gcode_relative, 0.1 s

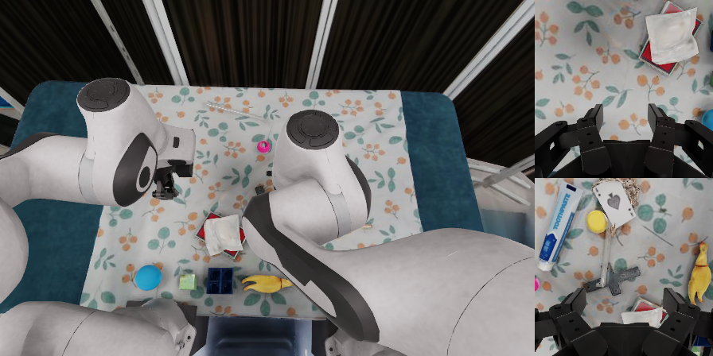R 300 -36 172, 0 3 -100, -100 -7 0, 85. L 330 230 170, -1 -3 -100, -100 -8 1, 51. Camera 88 7 851, 36 1 -93, 7 -100 2

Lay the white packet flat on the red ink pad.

T1 G91 G1 X0.1 Y0.6 Z-0.4 A0.0 B0.0 C0.0 S84.9
T2 G91 G1 X0.0 Y-0.4 Z0.1 A0.0 B0.0 C0.0 S84.9
